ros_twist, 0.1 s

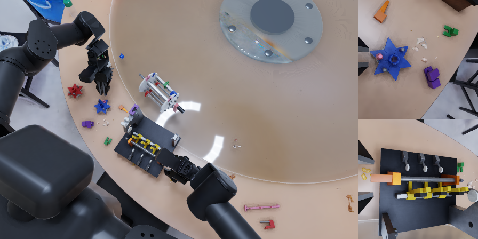R 223 -148 150, 0 49 -87, 100 1 0, 40. L 353 310 65, -47 -16 -87, -31 95 -1, 14. Camera 162 -221 1010, 26 16 -95, 52 -85 0

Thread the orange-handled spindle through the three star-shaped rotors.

right_twist: {linear: {x: 0.008, y: 0.027, z: -0.051}, angular: {x: -0.07, y: -0.02, z: -0.04}}
right_gripper: {position: 0.030}
left_twist: {linear: {x: 0.000, y: 0.000, z: 0.000}, angular: {x: 0.00, y: 0.00, z: 0.00}}
left_gripper: {position: 0.014}
